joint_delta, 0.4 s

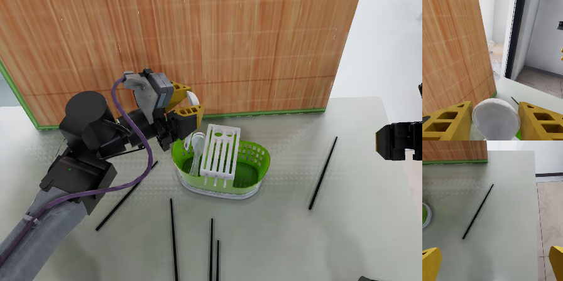R joints -13 77 99 -83 -5 -11, 275 -358 315, 49 -2 -87, -1 -100 1, 93. L joints -24 80 65 10 37 -1, 353 41 361, 48 -88 -6, -87 -48 7, 38. Camera 32 22 849, 44 -2 -90, -5 -100 -1

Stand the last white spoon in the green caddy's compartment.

L523450450571525515462
